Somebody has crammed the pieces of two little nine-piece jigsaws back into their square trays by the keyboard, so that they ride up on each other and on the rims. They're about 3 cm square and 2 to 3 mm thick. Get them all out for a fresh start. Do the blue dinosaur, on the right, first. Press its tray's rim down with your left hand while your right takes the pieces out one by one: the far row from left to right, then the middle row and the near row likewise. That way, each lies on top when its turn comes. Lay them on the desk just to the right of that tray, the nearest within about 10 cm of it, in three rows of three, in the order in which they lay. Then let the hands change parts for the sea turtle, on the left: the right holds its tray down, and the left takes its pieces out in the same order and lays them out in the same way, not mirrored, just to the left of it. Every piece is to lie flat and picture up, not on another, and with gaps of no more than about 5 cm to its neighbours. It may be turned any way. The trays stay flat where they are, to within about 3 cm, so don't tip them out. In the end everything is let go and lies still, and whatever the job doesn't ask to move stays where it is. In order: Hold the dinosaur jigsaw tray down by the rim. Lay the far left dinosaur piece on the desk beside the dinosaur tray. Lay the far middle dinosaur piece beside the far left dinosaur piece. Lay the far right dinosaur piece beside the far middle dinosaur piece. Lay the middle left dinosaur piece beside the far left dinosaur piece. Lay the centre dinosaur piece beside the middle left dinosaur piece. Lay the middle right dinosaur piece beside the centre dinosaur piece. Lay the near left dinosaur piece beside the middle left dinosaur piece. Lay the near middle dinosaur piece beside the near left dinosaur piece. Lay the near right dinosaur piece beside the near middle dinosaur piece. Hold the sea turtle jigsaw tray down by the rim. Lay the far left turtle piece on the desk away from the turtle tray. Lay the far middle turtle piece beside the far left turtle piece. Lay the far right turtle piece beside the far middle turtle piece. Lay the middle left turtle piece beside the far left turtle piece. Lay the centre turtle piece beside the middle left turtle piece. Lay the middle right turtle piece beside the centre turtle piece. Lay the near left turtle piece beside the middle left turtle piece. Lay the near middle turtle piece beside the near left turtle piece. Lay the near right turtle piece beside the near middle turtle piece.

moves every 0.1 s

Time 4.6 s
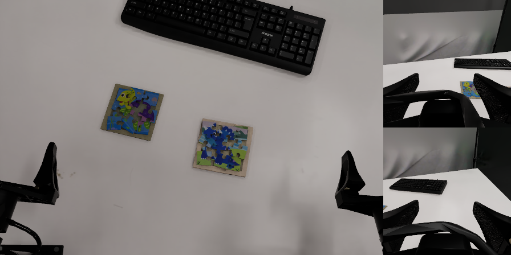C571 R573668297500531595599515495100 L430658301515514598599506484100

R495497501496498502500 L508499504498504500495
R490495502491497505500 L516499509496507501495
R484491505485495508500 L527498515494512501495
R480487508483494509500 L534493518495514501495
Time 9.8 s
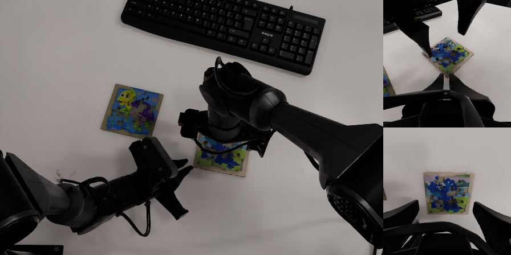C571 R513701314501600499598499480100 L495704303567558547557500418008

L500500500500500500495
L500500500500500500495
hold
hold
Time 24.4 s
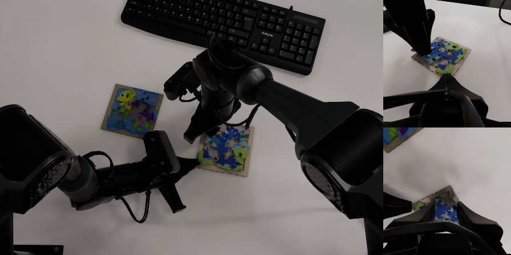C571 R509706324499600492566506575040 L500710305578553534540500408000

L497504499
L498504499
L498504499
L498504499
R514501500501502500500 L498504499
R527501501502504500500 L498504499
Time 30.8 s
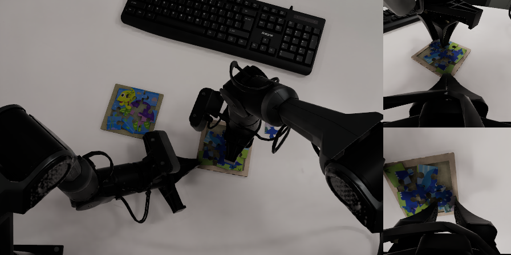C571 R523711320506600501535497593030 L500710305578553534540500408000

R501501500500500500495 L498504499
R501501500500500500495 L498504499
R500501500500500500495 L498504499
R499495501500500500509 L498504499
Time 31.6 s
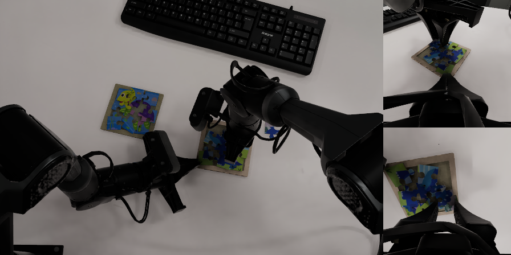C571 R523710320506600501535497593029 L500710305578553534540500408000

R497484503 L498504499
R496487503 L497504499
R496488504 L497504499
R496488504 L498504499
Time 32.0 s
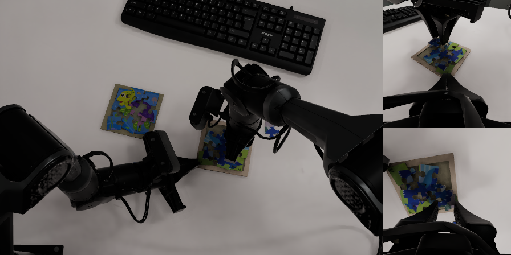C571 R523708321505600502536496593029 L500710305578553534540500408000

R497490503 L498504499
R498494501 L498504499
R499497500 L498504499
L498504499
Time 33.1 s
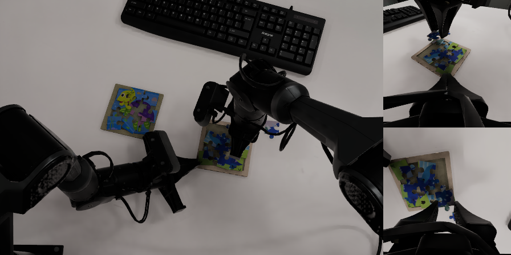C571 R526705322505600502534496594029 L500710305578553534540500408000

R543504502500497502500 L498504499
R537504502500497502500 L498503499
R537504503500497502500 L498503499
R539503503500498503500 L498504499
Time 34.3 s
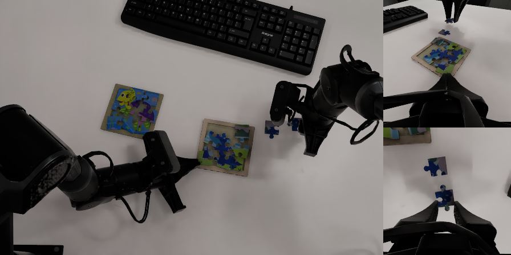C571 R556709324498600504527497596029 L500710305578553534540500408000

R507518494498502501500 L498504499
R505513494 L498504499
R500507496499501500514 L498503499
R497503497499500500510 L498504499
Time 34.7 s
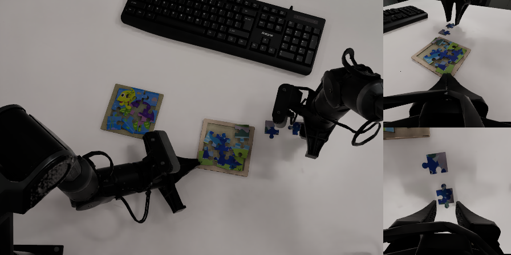C571 R557710324498600504527497596038 L500710305578553534540500408000

R498498497 L498504499
R499493497 L498503499
R494487499499506500500 L498504499
R490483498499512500500 L498504499
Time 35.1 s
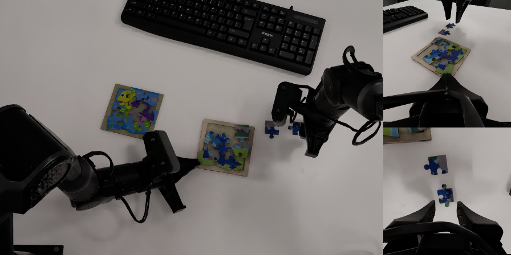C571 R556708324498600503529498596040 L500710305578553534540500408000

R484487498499519500500 L498504499
R482491497499523500500 L498504499
R480496497498525499500 L498503499
R481498497498526499500 L498504499
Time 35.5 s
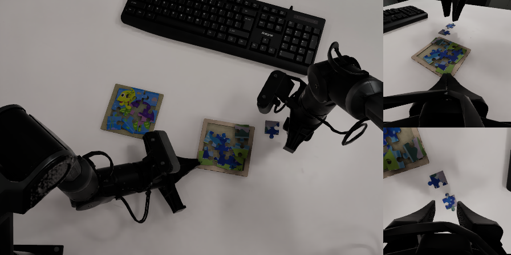C571 R549704324498600503552498586040 L500710305578553534540500408000

R481500498498526499500 L498504499
R481503497498526499500 L498504499
R481505497498526499500 L498504499
R482506496497526498500 L498504499
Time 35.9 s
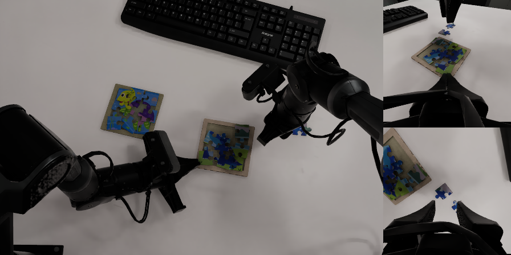C571 R542703324498600503574499567040 L500710305578553534540500408000

R482506497497526498500 L498504499
R482506497497526499500 L498504499
R482506497498526499500 L498504499
R481506496498526499500 L498504499
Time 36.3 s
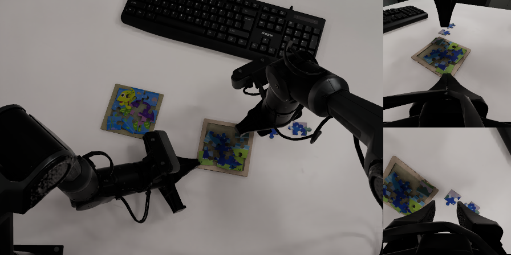C571 R535703323499600502590500544040 L500710305578553534540500408000

R480506496497526499500 L498504499
R480506496497527499500 L498504499
R481506496497526500500 L498504499
R483506496497525500500 L498504499
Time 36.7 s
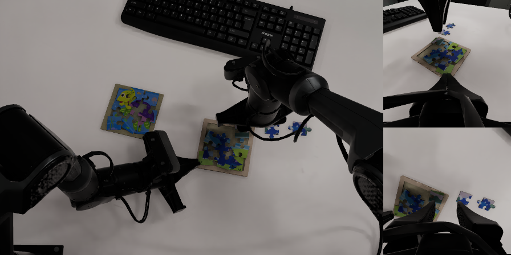C571 R528703323500600502598500518040 L500710305578553534540500408000

R487506496498519500500 L498504499
R489506496498516499500 L497504499
R490506496498514499500 L497504499
R491506496497513499500 L498504499
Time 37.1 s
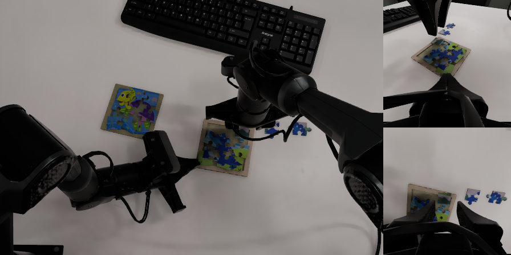C571 R524703323500600502600500501040 L500710305578553534540500408000

R495509497498508499500 L498504499
R499512497499503498500 L498504499
R501513498 L498504499
R501514498500499497500 L498504499
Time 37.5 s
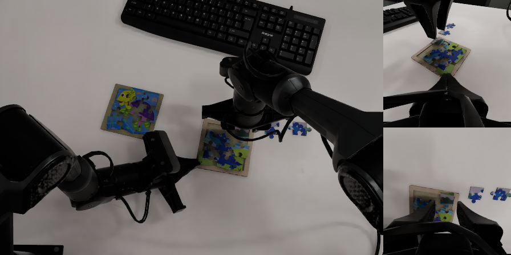C571 R523704322501600500600499497040 L500710305578553534540500408000

R502512498 L498504499
R503510499 L498504499
R504509499 L498504499
R504509499 L498504499
R504509499 L497504499
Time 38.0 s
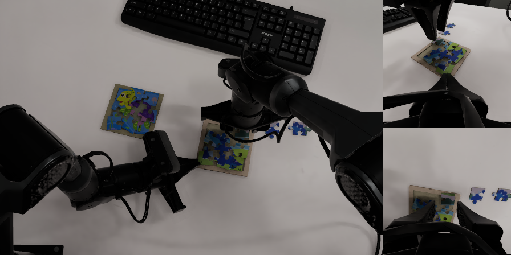C571 R523705322501600501600499498040 L500710305578553534540500408000

R504509499 L497504499
R503507498 L498504499
R502504498 L498504499
R501502499 L498504499
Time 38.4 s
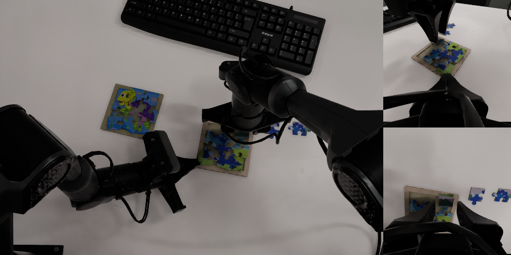C571 R524707322503600500600497497040 L500710305578553534540500408000

L498504499
L498504499
L498503499
L498504499
R500506501497501503500 L498504499
R501512502494501505500 L498504499
R500513501495500505500 L498504499
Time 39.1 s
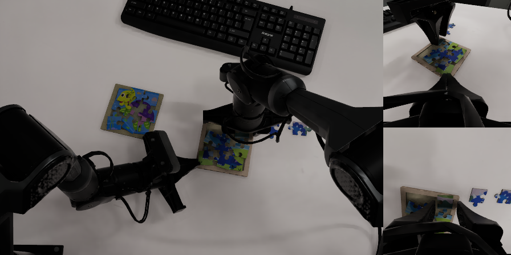C571 R524710322502600497600498498040 L500710305578553534540500408000

R499510501497501504500 L498504499
R498505502 L498504499
R499504500 L498504499
R500503500499501501495 L498504499
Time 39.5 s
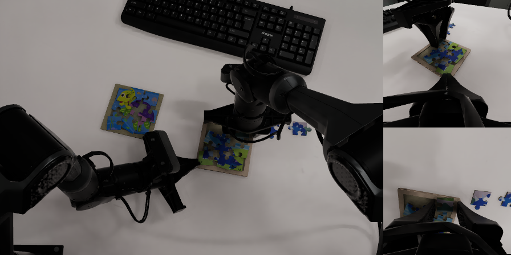C571 R524711322500600496600500498039 L500710305578553534540500408000

R500503500499501501495 L498504499
R499503500499501502495 L498504499
R498503500499500502495 L498504499
R498503500500500502495 L498504499
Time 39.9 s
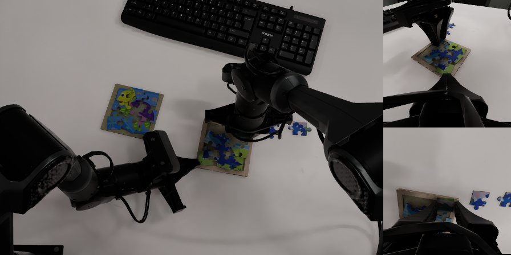C571 R525711322500600496600500497031 L500710305578553534540500408000

R498503500500500501495 L497504499
R498502500500500501495 L497504499
R498502500500501501495 L498504499
R498502500500500501495 L498503499
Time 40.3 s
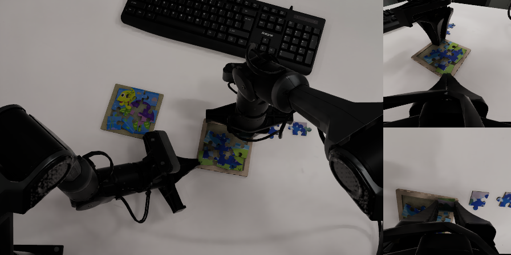C571 R525711322500600496600500497028 L500710305578553534540500408000

R497502500500500501495 L498503499
R496496501501500501509 L498504499
R494489502501499500500 L498504499
R495485502 L498504499
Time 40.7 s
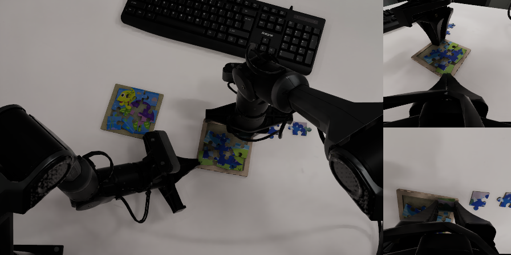C571 R524711322499600496600501498028 L500710305578553534540500408000

R496480502 L498504499
R497482502 L498503499
R499484501 L498503499
R499486502 L498504499
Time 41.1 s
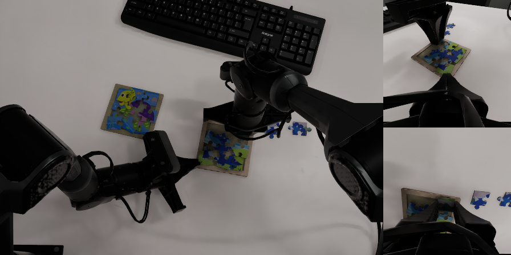C571 R524710322499600496600501498028 L500710305578553534540500408000

R499486502 L498504499
R499486502 L498504499
R499486502 L498504499
R499489502 L498504499
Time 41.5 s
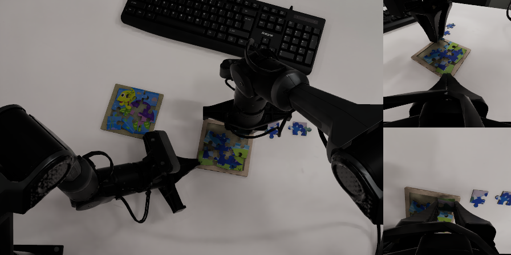C571 R523707323499600496600501498028 L500710305578553534540500408000

R499494501 L498503499
R500498500 L498504499
L498504499
L498504499
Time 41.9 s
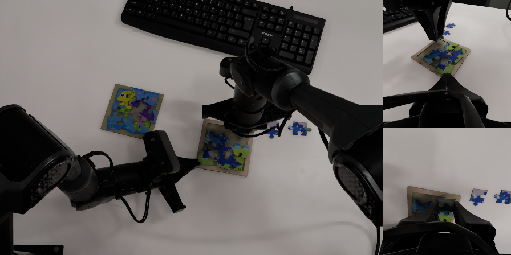C571 R523706323499600497600501498028 L500710305578553534540500408000

L498504499
L498504499
R514500501 L498504499
R528500501500501500500 L498504499
R540501500 L498504499
R546503501499501500500 L498504499
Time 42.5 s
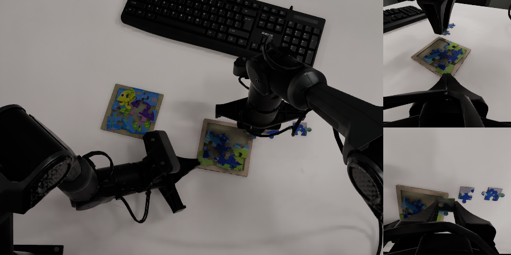C571 R531705322499600495600501496028 L500710305578553534540500408000

R547503501 L498504499
R532503501 L498504499
R532503501499499500500 L497504499
R536503501 L498504499
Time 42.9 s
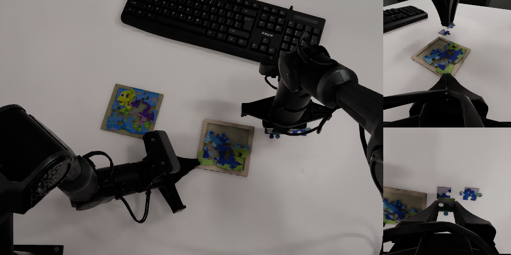C571 R542705322499600494600501495028 L500710305578553534540500408000

R544504501499500500500 L498504499
R533504500 L498504499
R533505500 L497504499
R537505500499499500500 L498504499
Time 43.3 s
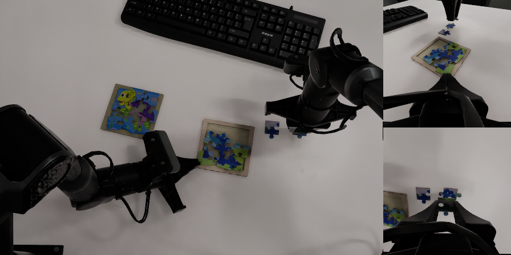C571 R554705322498600493600502494028 L500710305578553534540500408000

R545506500 L498504499
R533506499 L498504499
R524511498 L498504499
R519517499500499499500 L498504499
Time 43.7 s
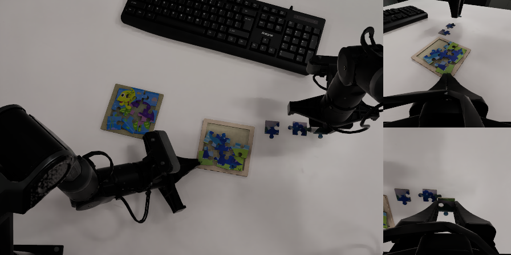C571 R563706323497600493600502494028 L500710305578553534540500408000

R515520497 L498504499
R514522495498499500500 L498504499
R510518494 L498504499
R507513495 L498504499
